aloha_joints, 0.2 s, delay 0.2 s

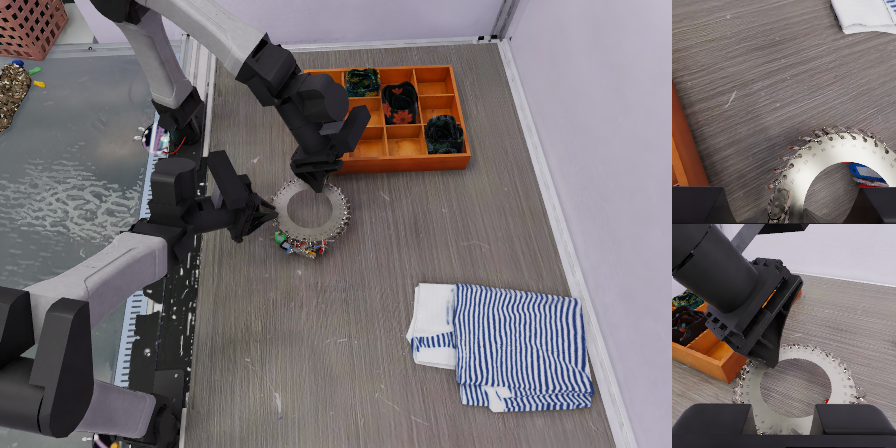R joints 76 90 45 11 46 28, 198 41 96, 84 38 -38, 40 -92 -4, 11. L joints -29 89 59 -29 6 -8, 291 116 75, 41 -34 -85, -43 -89 16, 28. Camera 291 -361 832, 3 45 -89, 100 -7 0
[-0.511, 1.551, 1.032, -0.499, 0.097, -0.138, 0.37, 1.328, 1.564, 0.781, 0.195, 0.806, 0.493, 0.15]

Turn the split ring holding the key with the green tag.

[-0.504, 1.553, 1.027, -0.484, 0.051, -0.130, 0.00, 1.201, 1.608, 1.080, -0.441, 0.529, 0.601, 0.15]
